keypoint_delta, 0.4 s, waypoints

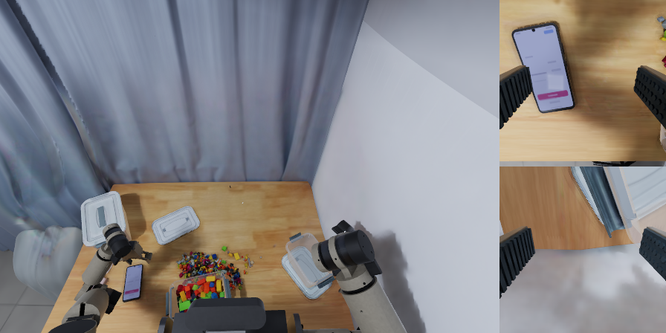R 401 1089 378, -2 100 -1, -1 1 100, 76. L -490 1114 465, 2 100 4, 100 -2 5, 76. Camera 1258, 1 71 70, 100 -2 0

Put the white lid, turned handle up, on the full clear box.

L508495519457499502557499517
